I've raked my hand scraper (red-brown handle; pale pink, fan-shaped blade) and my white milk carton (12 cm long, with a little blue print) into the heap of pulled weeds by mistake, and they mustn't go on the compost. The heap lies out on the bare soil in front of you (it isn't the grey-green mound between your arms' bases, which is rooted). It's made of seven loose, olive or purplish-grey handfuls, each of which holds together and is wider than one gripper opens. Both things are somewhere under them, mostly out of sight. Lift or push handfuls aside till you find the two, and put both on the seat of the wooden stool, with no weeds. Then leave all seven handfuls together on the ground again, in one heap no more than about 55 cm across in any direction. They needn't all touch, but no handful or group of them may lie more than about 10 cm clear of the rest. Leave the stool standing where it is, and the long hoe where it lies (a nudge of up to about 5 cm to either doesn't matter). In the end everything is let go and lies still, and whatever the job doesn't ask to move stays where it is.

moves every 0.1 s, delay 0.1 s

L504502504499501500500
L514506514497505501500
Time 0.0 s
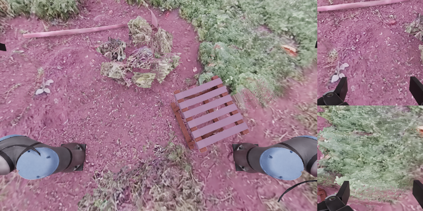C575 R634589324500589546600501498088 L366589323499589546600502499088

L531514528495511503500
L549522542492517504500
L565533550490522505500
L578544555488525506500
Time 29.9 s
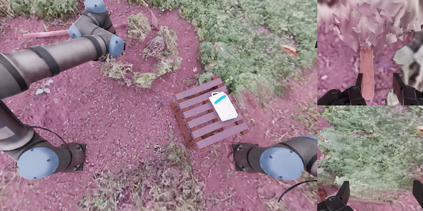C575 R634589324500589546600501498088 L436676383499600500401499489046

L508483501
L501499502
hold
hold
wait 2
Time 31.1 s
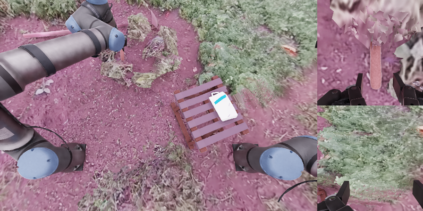C575 R634589324500589546600501498088 L440670383500600500401500489046

L499517503
L501516503
L500518503500499500500
L500513501
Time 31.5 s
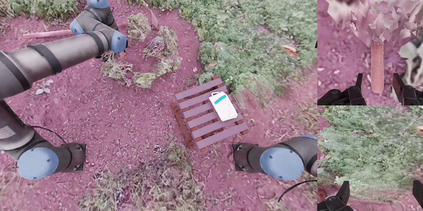C575 R634589324500589546600501498088 L440675385501600500401501489046

L498514500
L498515498
L498519498
L499519498
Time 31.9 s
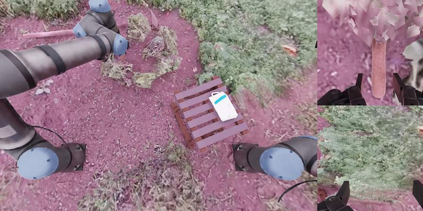C575 R634589324500589546600501498088 L440680385501600500401501488046

L499519498
L499519498
L499514498
L499508498
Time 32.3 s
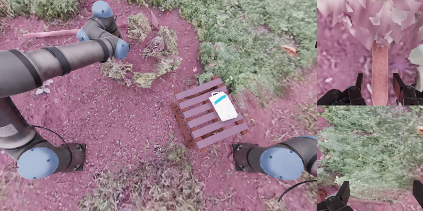C575 R634589324500589546600501498088 L440686385501600500401501488046

L499503498
L499502497499500500460
L499502498499500500460
L499502498500500500460
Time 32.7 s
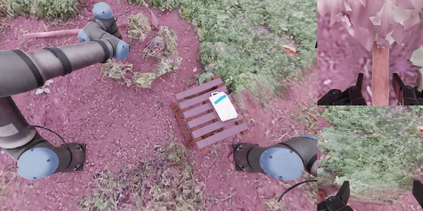C575 R634589324500589546600501498088 L440687385501600500401501488036

L499501499500500500472
L499501499500500500475
L499500498499500501475
L500500499500500500475
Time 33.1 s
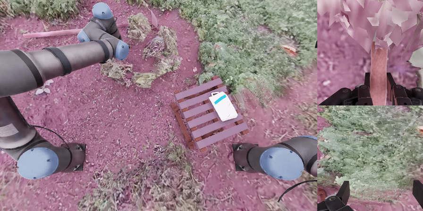C575 R634589324500589546600501498088 L440687385501600500401501488025

L500499499
hold
hold
hold
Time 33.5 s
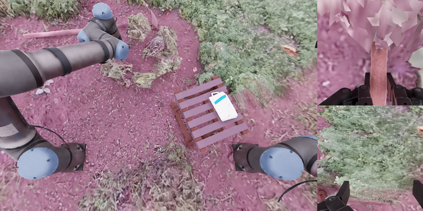C575 R634589324500589546600501498088 L440687385501600500401501488025

L500486500507500501490
L500473501515500502490
L500462502522500503490
L501461503522500503490
L500462507521500503490
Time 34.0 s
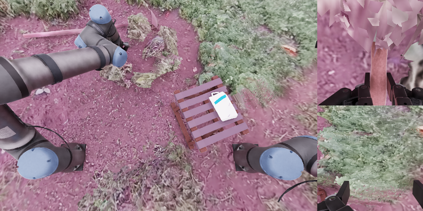C575 R634589324500589546600501498088 L439679385498598518401500488025

L500462511520500502490
L498468522517500502490
L498472529513500501490
L497475536510500501490
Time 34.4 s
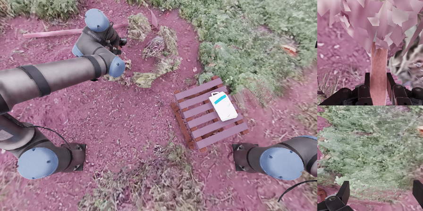C575 R634589324500589546600501498088 L439667390496592540401500488025

L496476538510500501490
L496476538510500501490
L496477538510500501490
L498473532506500500490
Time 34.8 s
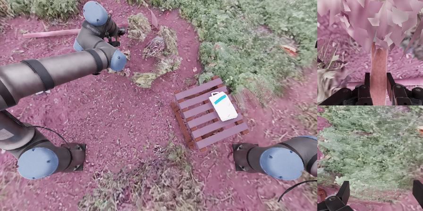C575 R634589324500589546600501498088 L437659403494586551401500489025

L499471526501500500490
L501470513491500499490
L503472505484500498490
L504473498479500497490
